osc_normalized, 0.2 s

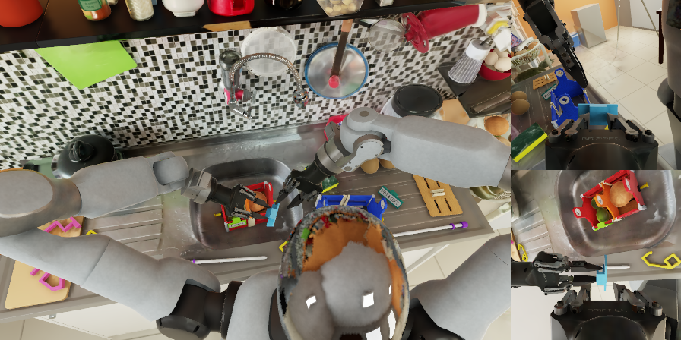R 296 54 355, -21 49 -85, -3 -87 -49, 34. L 287 92 307, -2 -87 -49, -95 17 -26, 28. Camera -108 80 1127, 54 7 -84, 12 -99 0

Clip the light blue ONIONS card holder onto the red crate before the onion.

[-0.009, 0.027, -0.041, -0.001, -0.004, 0.000, 0.30, 0.000, 0.000, 0.000, 0.000, 0.000, 0.000, 0.69]
